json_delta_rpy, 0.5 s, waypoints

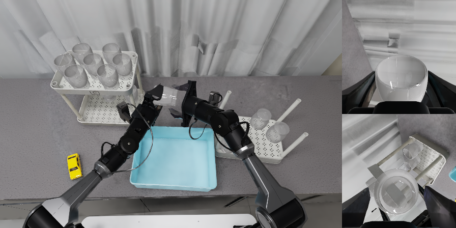R 423 -24 270, 65 62 -44, -65 15 -75, 81. L 440 21 264, 90 -42 -10, 11 0 99, 70. Camera 1 -8 852, 52 -1 -85, -2 -100 0

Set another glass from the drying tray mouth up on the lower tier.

{"right": {"position": {"x": -27.9, "y": -80.9, "z": 9.3}, "rotation": {"roll": -22.1, "pitch": -6.2, "yaw": 9.5}, "grip": 0.82}, "left": {"position": {"x": 2.2, "y": 55.2, "z": -9.6}, "rotation": {"roll": 14.8, "pitch": -9.9, "yaw": 16.3}, "grip": 0.60}}
